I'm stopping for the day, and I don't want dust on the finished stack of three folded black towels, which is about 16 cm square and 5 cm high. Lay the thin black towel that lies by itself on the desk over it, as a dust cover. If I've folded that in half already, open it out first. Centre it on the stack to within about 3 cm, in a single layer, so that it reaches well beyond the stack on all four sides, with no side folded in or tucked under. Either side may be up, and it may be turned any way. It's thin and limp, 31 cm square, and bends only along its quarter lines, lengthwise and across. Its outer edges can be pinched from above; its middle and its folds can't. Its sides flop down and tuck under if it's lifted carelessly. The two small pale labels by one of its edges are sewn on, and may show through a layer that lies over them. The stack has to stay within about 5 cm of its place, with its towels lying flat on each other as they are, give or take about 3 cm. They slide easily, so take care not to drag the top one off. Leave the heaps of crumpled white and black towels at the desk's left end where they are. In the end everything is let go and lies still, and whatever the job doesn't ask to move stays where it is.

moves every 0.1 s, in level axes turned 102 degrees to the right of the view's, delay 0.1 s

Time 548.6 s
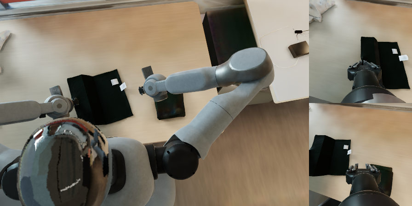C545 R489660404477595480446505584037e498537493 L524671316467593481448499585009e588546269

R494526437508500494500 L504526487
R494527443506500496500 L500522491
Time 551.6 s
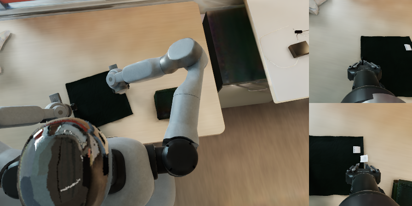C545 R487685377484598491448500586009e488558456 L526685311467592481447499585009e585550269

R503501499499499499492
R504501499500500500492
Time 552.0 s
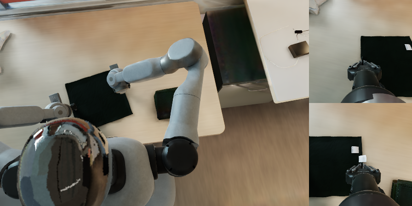C545 R487685377484598491449500586009e488558456 L526685311467592481447499585009e585550269

R503501499
R503500499
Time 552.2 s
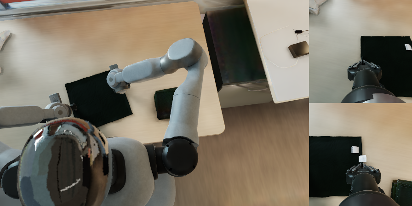C545 R487686377484598490448500586009e488558456 L526685311467592481447499585009e585550269

R503500499
R503500499
R502500499
R502500499
R502500499
R502500499
R502500499
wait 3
R504495495 L497495504
R506489491 L495489508
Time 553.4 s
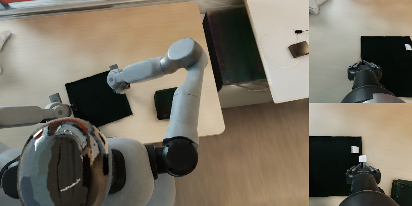C545 R488685377484598490449500586009e488558455 L526685312467592481447498585009e584550270

R507478488 L493479510
R500472492 L496474504
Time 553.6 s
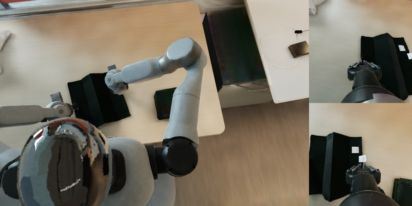C545 R491682374486598490448501585009e488556454 L524681315466592482448497586009e584548270

R499464496 L496466505499501500493
R499459501500501501492e500487516 L496462506
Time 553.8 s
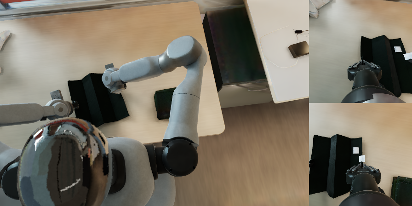C545 R492676373486598490448501585009e488553455 L523675317466592483449497586009e586546269

R497454509500503501492e500488526 L495458509499502500493e510481499
R497453515500505501492 L495455511499504500493
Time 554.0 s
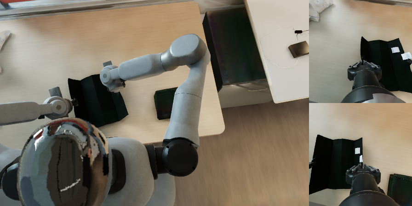C545 R493667374486599490449502586009e488550459 L522666319466592483451497587009e588542269

R497454526500506502492 L493457518499506500493
R497457534500508502492 L491462524499506500493
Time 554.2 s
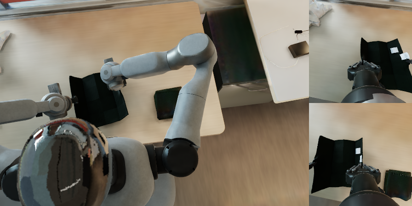C545 R493658378486599490453502588009e488546466 L520657323465592485454497589009e588538270

R498466540501509502492e508496548 L489469529499507500493
R498471540500508502492e510503548 L489475529498508500493
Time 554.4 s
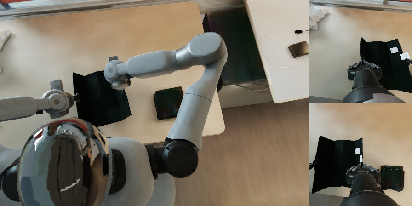C545 R494651386484598492458501591009e490545474 L517650330463592487459497591009e585535271

R500481532500507501492 L493483521498506499493
R498485524500505501492 L495488513499504499493e491501503
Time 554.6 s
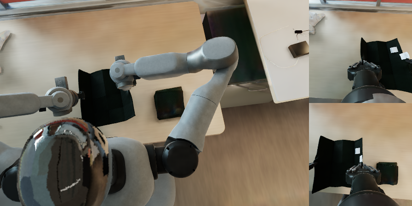C545 R495648393484598492462501593009e492545482 L516647336463592488464498593009e581533273

R495492512 L498495503e499505499
R494496506 L500499497
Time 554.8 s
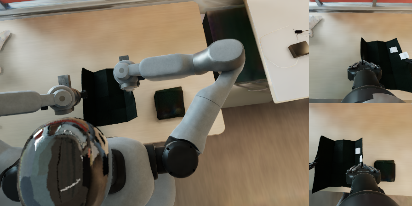C545 R495646395484598492464502593009e492544485 L515645338463592489467497594009e580533273

R494498502 L502501494
R494498502 L501501494
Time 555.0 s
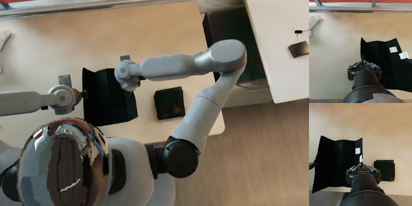C545 R495646395484598492463502593009e493544485 L515645338463592489467497594009e580533273

R494498502 L501501494
R494498502 L501501494
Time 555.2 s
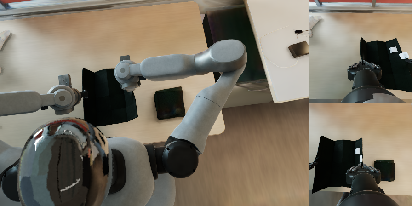C545 R495646395484598492464502593009e493544485 L515645337463592489466498594009e580533273

R495498502 L501501496
R497499501 L501501497
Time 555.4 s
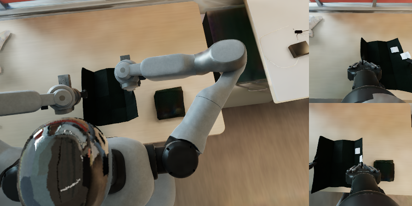C545 R494646396484598492464501593009e493544485 L515645337463592488466498594009e580533273

R498499501 L501501498
hold
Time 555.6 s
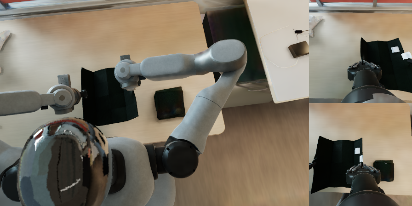C545 R494646396483598493464501593009e493544485 L515645336463592488465498594009e580533273

hold
hold
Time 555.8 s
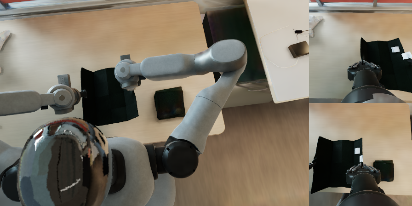C545 R494645396483598493464501593009e493544486 L515645336463592488465498594009e581533273

hold
R500500511500502500492 L498500510500501500493
R500500522500503500492 L495500520500503500493
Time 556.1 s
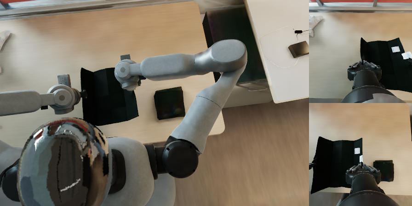C545 R494645397483598492465501594009e494544488 L515645337464592488465499594009e578533274

R502500540501506500492 L489499537500506501493
R504500552501507500492 L485499547500508501493
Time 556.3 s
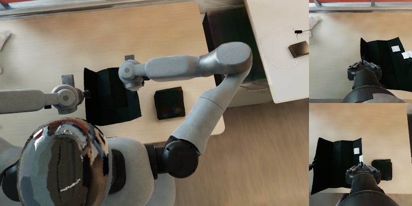C545 R493645404483598494469501595009e496544494 L513645344463592489469499595009e571533277

R506500560500508500492 L483498556500509500493e451512527
R506500564500509500492 L482498558500509500493e452517530
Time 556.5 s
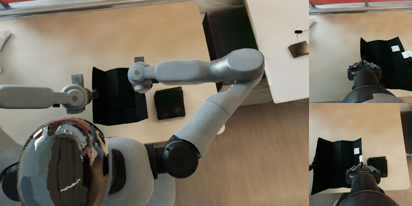C545 R494645416482598495474500597009e503544505 L510645354462592491475500597009e562534283

R507500565500510499492 L481498562501509500493
R507499564500510499492 L481498561501509500493
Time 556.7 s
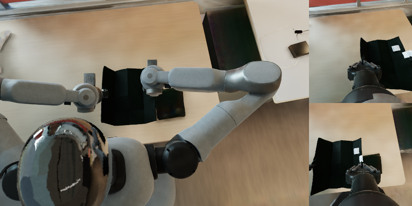C545 R494645429482598496481500598009e513545518 L507645367462592494482499598009e552537290

R507499563500510500492 L480498560501509501493
R507500561500510500492 L480498560501509501493e465517539
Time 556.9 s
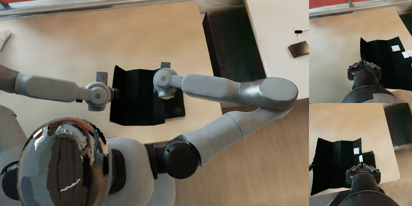C545 R495645442481598498488500599009e525548529 L503645379461592497489499599009e543538298

R507500559499509499492 L481498560500509500493e469521539
R506500559499509499492 L480498560501509500493
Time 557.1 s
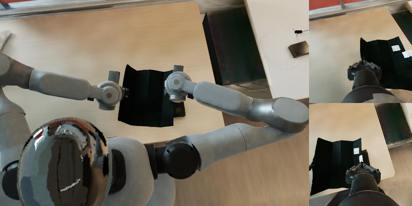C545 R496645454481598499494500600009e541552537 L500645391462592499496499600009e537541307

R506505557499510500492 L480503558501508501493
R506511555500510500492 L480509556501508501493
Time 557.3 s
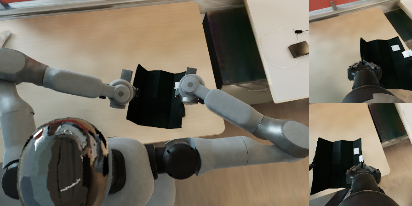C545 R496645466480598500500500600009e556556542 L496645403461592502502499600009e531544316

R506528536500506499492 L487526537500505500493e486526530
R504542520499504499492 L491539516e493532516
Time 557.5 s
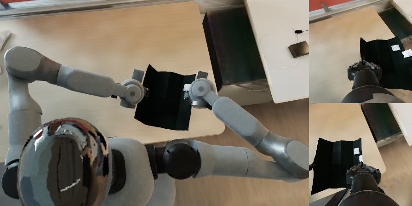C545 R496649475479598501505500600009e564558544 L493649412461592504507499600009e528549322

R507545511 L498544499
R507541512 L499538494
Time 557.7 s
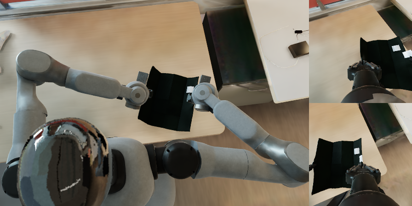C545 R497658477480598500507501600009e565557544 L493659412461592504507499600009e527554324

R506536511 L499533490
R506534511 L499531489
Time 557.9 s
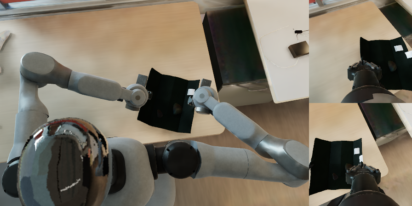C545 R497665479480598500507501600009e564557544 L492666410461592504507499600009e527558324

R505531508 L499528492
R505530504 L499527496
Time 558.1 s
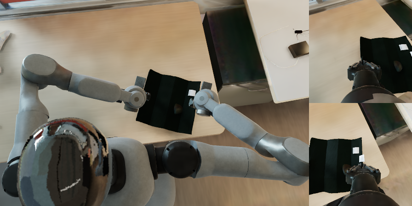C545 R497671481480598500507501600009e562556544 L492671408461592503507499600009e528561324

R505526500 L499523500e497503508
R505523498 L499520503e496500511
